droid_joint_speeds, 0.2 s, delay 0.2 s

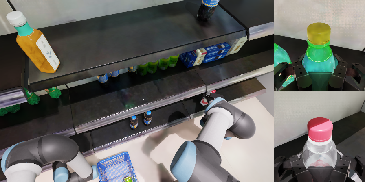R joints -242 27 43 -217 -67 -14, 559 -817 154, 71 -50 -50, -58 -81 0, 51. L joints -181 22 82 -253 -76 -8, 559 433 177, 84 23 -50, 26 -97 0, 58. Camera 145 2 1279, 49 -18 -85, -34 -94 1

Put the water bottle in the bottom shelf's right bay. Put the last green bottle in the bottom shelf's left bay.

[0.00, 0.00, 0.01, 0.00, 0.00, 0.00, 0.87, -0.01, 0.04, -0.04, 0.01, 0.01, -0.01, 0.78]
